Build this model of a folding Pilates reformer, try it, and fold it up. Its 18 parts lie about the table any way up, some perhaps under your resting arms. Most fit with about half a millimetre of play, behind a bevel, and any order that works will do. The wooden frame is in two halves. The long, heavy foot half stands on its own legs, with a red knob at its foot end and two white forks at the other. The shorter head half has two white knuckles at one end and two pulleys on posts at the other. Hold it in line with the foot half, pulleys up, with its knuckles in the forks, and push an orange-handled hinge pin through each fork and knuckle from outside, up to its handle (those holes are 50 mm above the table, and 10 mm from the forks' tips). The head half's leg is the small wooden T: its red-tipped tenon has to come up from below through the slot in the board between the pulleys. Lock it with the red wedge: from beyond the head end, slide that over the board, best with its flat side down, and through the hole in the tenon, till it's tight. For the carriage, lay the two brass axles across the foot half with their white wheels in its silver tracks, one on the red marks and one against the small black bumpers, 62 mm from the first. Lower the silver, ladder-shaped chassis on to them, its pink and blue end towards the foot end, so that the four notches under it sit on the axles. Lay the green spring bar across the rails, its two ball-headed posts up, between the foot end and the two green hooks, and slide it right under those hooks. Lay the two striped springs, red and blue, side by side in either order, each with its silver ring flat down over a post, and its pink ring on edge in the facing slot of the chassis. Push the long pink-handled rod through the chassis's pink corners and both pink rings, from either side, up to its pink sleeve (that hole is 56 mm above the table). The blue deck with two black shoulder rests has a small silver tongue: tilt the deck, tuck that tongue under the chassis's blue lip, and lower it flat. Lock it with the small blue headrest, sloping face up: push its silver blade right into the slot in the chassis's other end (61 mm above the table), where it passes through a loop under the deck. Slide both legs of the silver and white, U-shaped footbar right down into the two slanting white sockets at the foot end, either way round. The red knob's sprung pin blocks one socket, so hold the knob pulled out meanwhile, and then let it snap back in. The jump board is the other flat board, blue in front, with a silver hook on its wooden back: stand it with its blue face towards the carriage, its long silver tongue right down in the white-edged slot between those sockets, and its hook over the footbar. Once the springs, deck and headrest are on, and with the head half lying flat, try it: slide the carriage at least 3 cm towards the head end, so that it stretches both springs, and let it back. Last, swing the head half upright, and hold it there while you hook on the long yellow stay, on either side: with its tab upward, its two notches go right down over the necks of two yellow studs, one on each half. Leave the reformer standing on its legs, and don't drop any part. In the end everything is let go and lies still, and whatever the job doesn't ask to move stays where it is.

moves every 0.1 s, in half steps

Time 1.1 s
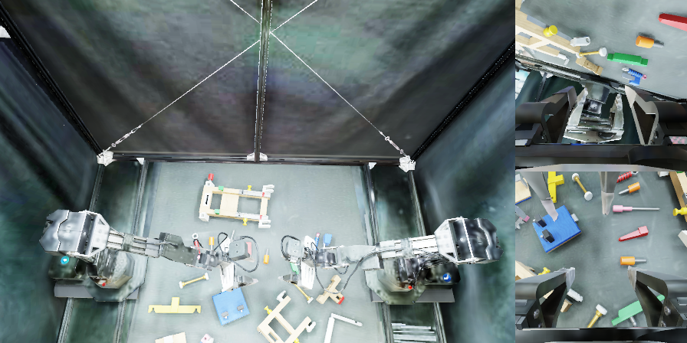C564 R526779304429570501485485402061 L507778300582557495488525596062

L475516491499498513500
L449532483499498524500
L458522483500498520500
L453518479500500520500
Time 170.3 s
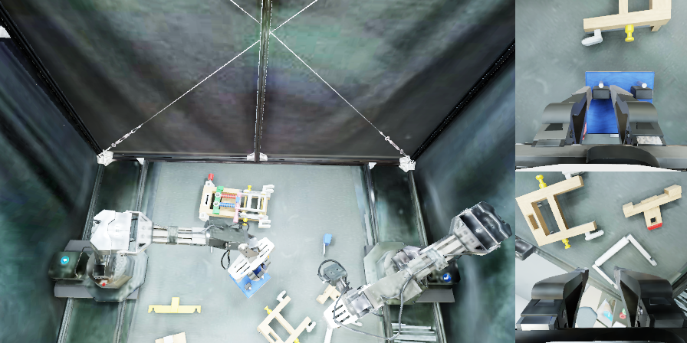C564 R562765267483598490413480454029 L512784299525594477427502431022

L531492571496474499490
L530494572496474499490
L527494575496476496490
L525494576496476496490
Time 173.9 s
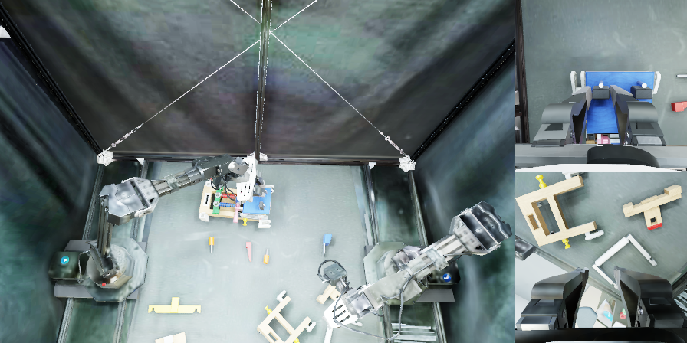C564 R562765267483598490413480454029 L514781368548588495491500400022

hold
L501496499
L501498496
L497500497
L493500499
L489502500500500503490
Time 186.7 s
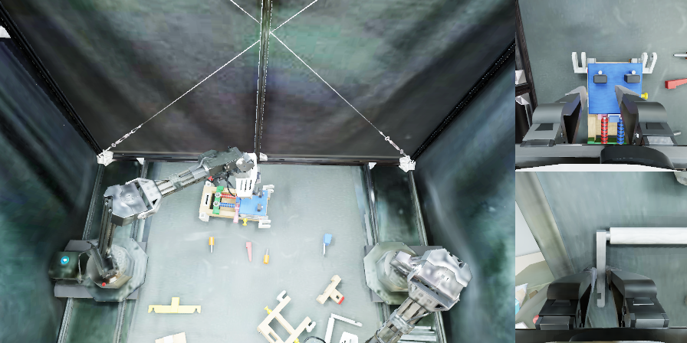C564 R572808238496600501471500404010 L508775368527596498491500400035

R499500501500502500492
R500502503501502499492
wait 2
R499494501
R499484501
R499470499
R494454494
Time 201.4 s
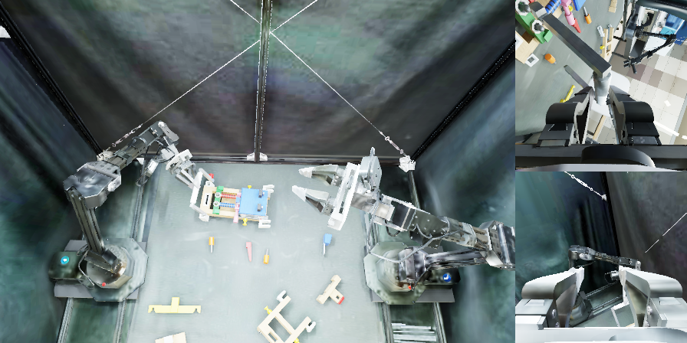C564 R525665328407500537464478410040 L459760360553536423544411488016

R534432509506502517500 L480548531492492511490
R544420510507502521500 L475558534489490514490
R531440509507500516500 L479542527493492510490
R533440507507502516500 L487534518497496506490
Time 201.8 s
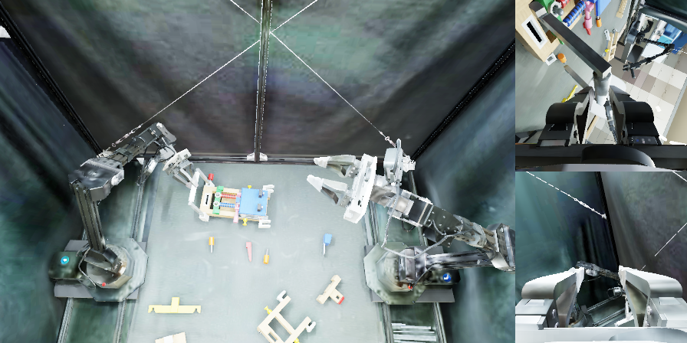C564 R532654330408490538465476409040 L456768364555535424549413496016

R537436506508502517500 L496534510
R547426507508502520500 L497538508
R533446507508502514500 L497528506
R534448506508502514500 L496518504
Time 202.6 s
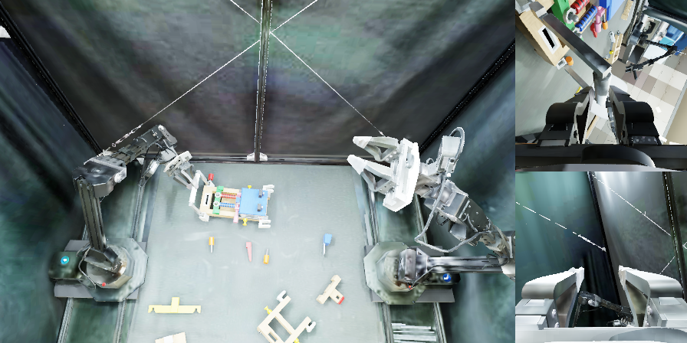C564 R547637331413471540465478409040 L456772365554535423550414496016

R499476521525514489500 L497504503
R476496530530516479500
R459514535528516472500
R449526537527516470500
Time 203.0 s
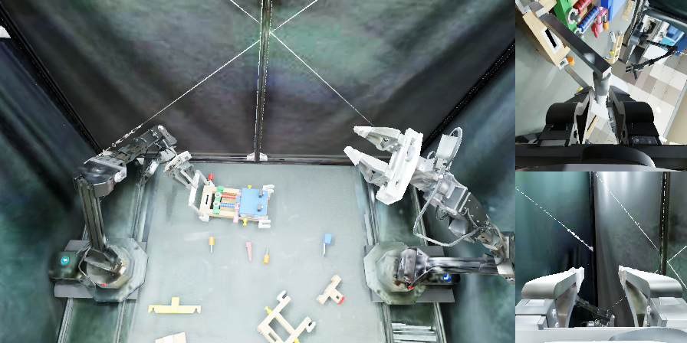C564 R545636336413475543455500411040 L455772365554535424550414496016

R449526537527514467500
R452526537527514467500
R455526537527512467500
R455528537527510467500
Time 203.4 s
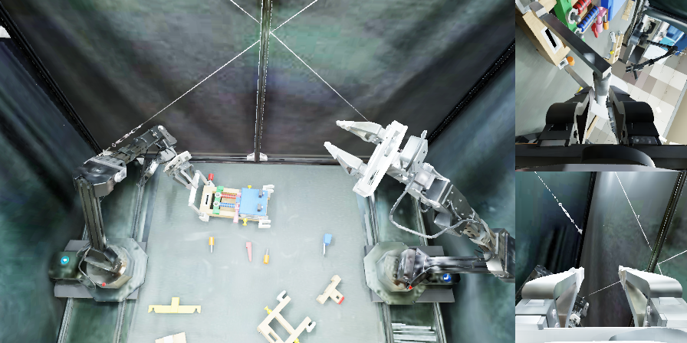C564 R538641342413485547451525417040 L455772365554535424550414496016

R458526537527508467500
R460528537527508467500
R459530535527506467500
R463524534524504470500
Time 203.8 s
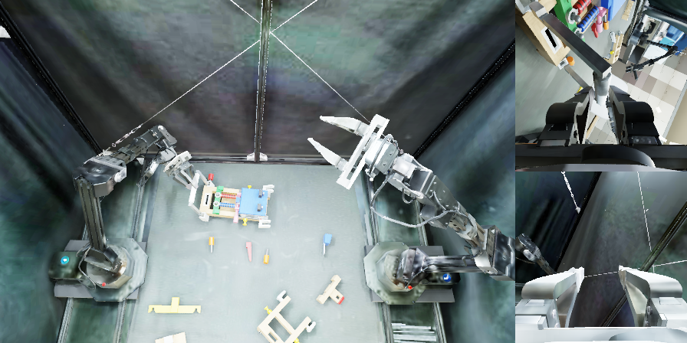C564 R532647348413495549455549426040 L455772365554535424550414496016

R467522530520504475500
R475516525517502480500
R482508516511500489500
R483506514510500490500
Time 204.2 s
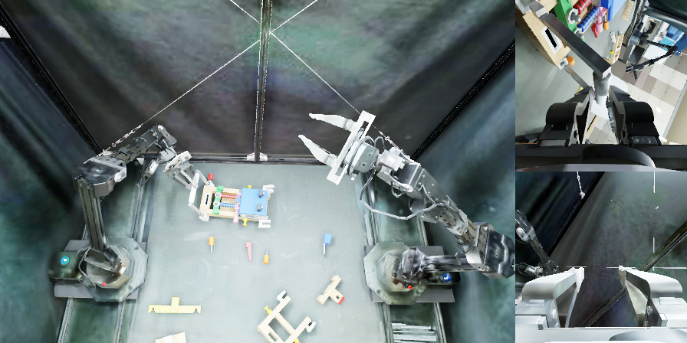C564 R528651352414501550461562432040 L455772365554535424550414496016

R484506513508500492500
R484506513510500490500
R487504513508500492500
R486506514508500492500
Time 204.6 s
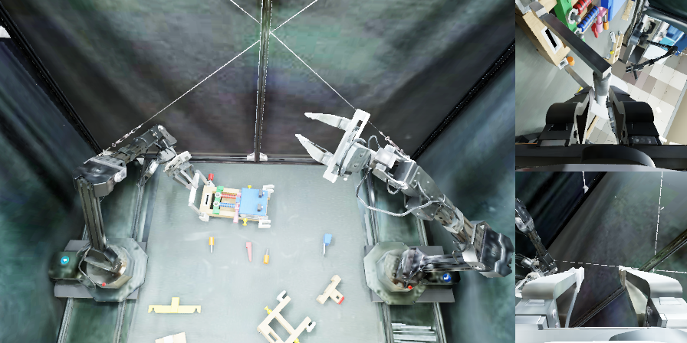C564 R526653353414503550465567435040 L455772365554535424550414496016

R487504513508500492500
R489502511506500494500
R493496507
R494496503
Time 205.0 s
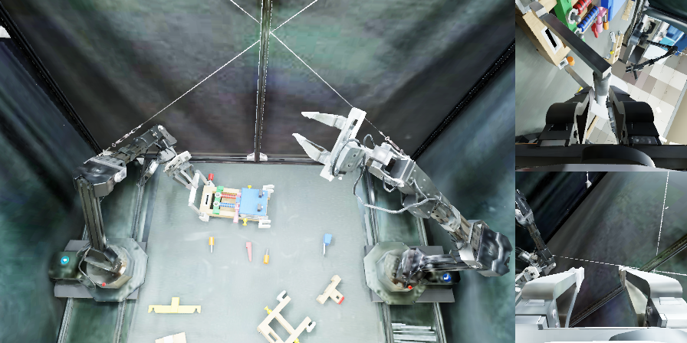C564 R525654354414505551467570437040 L455772365554535424550414496016

R496496501
R496496501
R496496501
R497494503
R497496500
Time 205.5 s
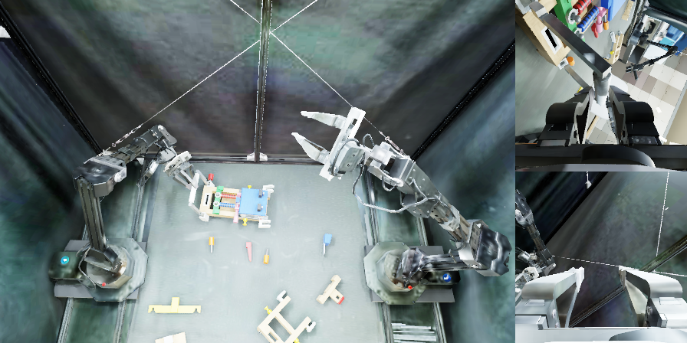C564 R525653355414505551467571437040 L455772365554535424550414496016

R499496501
hold
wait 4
R490512513510500487500
R480524523520500475500
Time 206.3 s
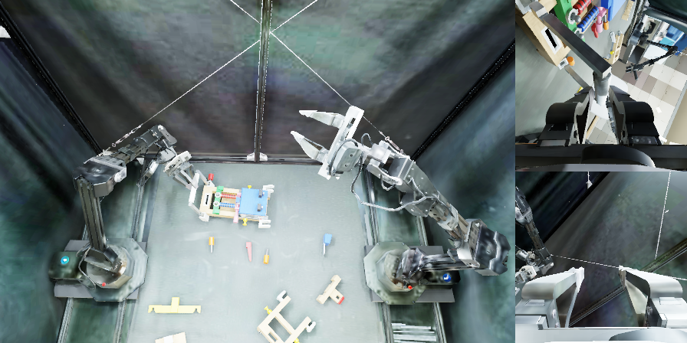C564 R524654356414506551470575441040 L455772365554535424550414496016

R475536531524498467500
R472540534524498465500
R475540534524496465500
R475540531524494465500
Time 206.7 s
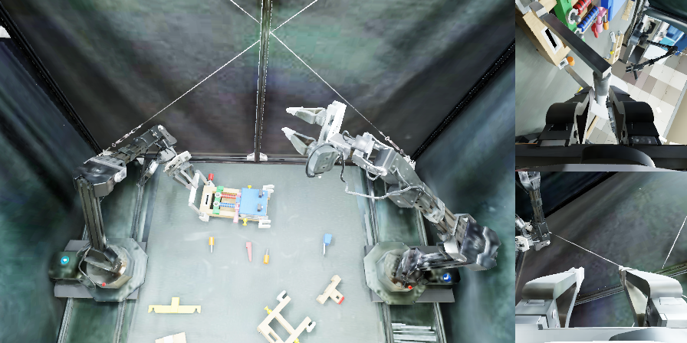C564 R519661362415516551489589455040 L455772365554535424550414496016

R476540533523492466500
R476540533523492466500
R477540531523492469500
R479540530523490469500
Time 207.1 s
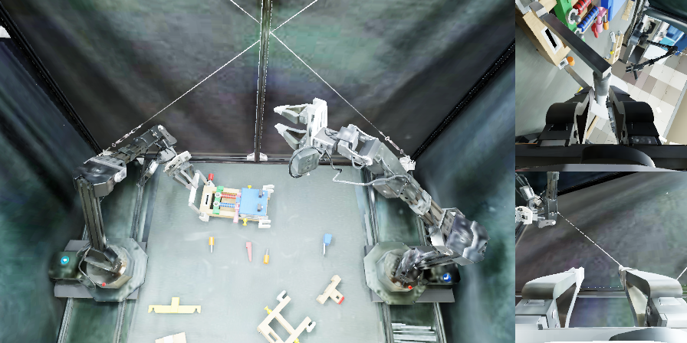C564 R514668368417525550511595470040 L455772365554535424550414496016

R479540530524488467500
R480540531524486467500
R482542530523484469500
R484540530521484470500
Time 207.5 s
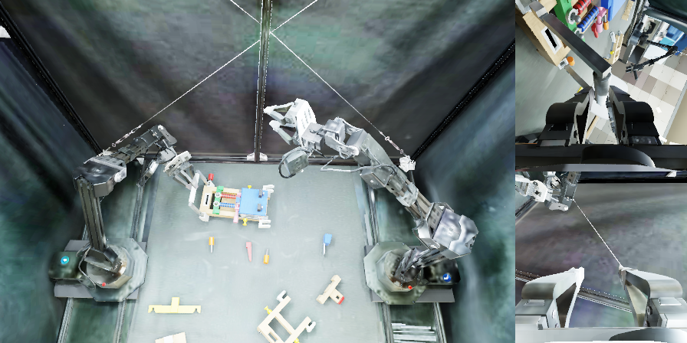C564 R510676374419534547533594488040 L455772365554535424550414496016

R484540530521484470500
R484540527523482469500
R486540525521480470500
R487540527521480470500
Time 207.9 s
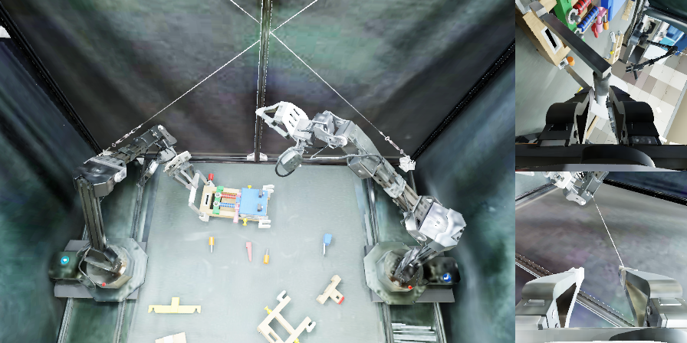C564 R507684379421543544551586507040 L455772365554535424550414496016

R489540528521478473500
R489540525521476473500
R490540524521476473500
R491540523521476473500
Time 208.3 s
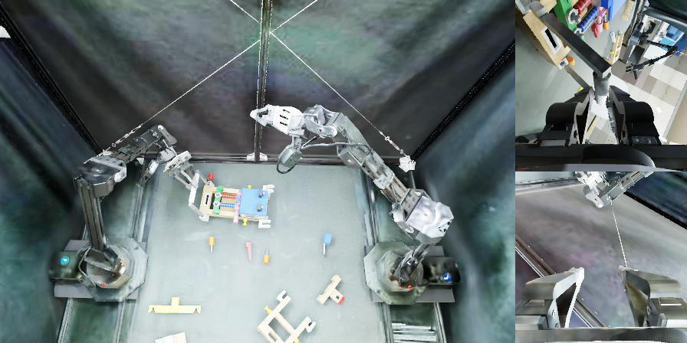C564 R504692385423551539563573527040 L455772365554535424550414496016

R491542523521474476500
R491540523521472476500
R483550520511476483500
R473556516503482489500
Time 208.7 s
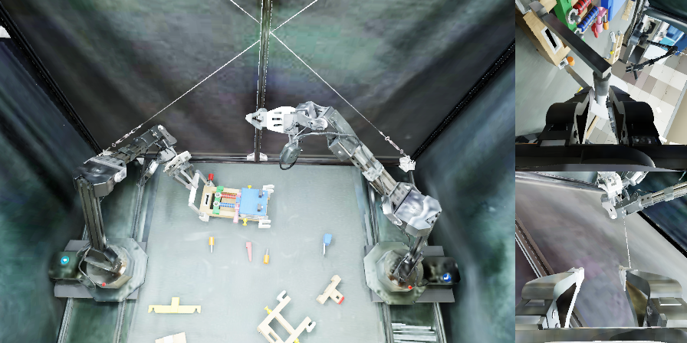C564 R501702390425557533566560545040 L455772365554535424550414496016

R470558513497486492500
R467558507492492497500
R465558504487496501500
R463562503486500503500
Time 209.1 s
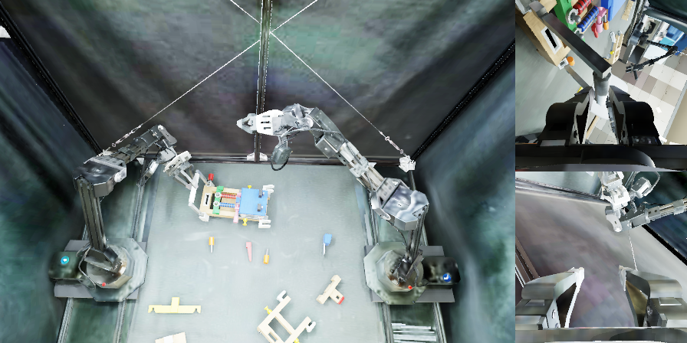C564 R494714392425560527565561545040 L455772365554535424550414496016

R476546499489500500500
R475548491489500500500
R469558489484500501500
R463570491482502501500
